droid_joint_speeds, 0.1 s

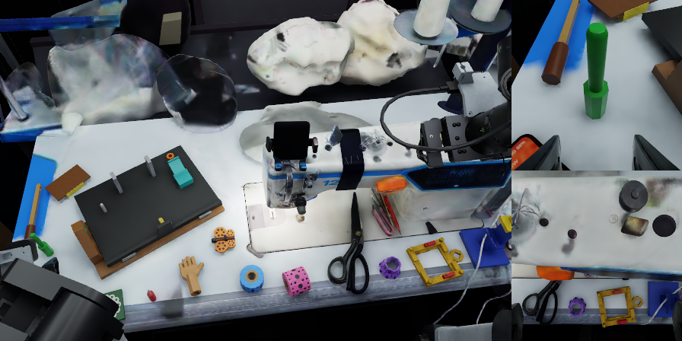R joints -12 78 98 -84 -6 -12, 276 -254 301, 45 0 -89, 1 -100 0, 98. L joints 62 105 40 18 45 35, 282 489 37, 85 10 -52, 13 -99 2, 46. Camera -95 109 820, 58 -7 -81, -13 -99 0

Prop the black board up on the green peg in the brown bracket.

[0.00, 0.00, 0.00, 0.00, 0.00, 0.00, 0.00, 0.01, 0.00, -0.02, 0.01, 0.00, 0.01, 0.54]
